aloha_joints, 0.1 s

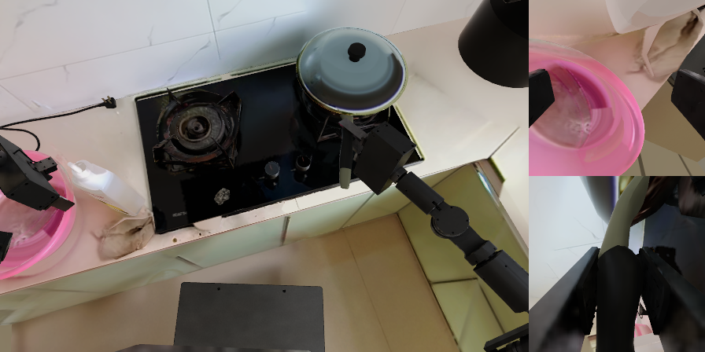R joints 124 -51 37 86 -61 3 29, 547 -244 181, 77 62 -15, -21 2 -98, 24. L joints -137 -65 119 -114 -61 135 -14, 370 413 185, -2 -1 -100, -67 -74 3, 86. Camera 159 -76 832, 37 3 -93, 3 -100 -2
[-2.400, -1.142, 2.082, -1.984, -1.070, 2.363, -0.247, 1.00, 2.164, -0.886, 0.647, 1.500, -1.067, 0.060, 0.512, 0.28]

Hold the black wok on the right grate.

[-2.400, -1.142, 2.082, -1.984, -1.070, 2.363, -0.247, 1.00, 2.317, -0.803, 0.348, 1.597, -0.995, -0.211, 0.587, 0.00]
